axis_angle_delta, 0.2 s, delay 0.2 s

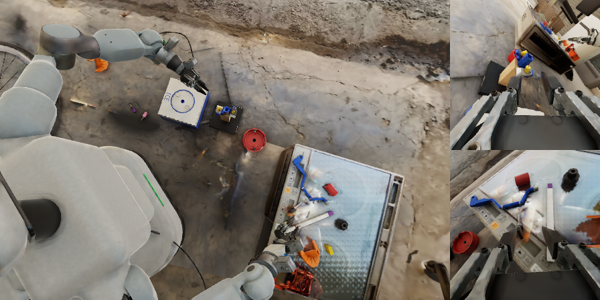R 437 -427 265, 74 6 -67, -8 -98 -17, 43. L 455 232 202, 28 -91 -30, -63 -41 66, 32. Camera 319 -126 1253, 6 9 -99, 83 -56 0

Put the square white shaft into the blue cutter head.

right position: 2.8 -4.4 -3.2; rotation: -0.70 0.28 -0.65 13.3; gripper: 4.3
left position: 0.0 0.0 0.0; gripper: 3.1
